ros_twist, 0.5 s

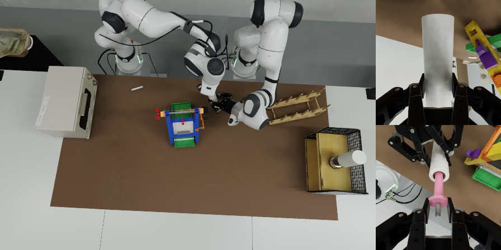R 310 129 230, -22 1 -98, 52 -85 -13, 32. L 341 159 124, -55 -69 -47, 76 -64 5, 43. Camera 875 42 1449, -27 -1 -96, -4 100 0

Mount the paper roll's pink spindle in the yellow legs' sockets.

right_twist: {linear: {x: 0.011, y: 0.011, z: -0.033}, angular: {x: 0.00, y: 0.00, z: 0.00}}
right_gripper: {position: 0.000}
left_twist: {linear: {x: 0.000, y: 0.000, z: 0.001}, angular: {x: 0.00, y: 0.00, z: 0.00}}
left_gripper: {position: 0.002}
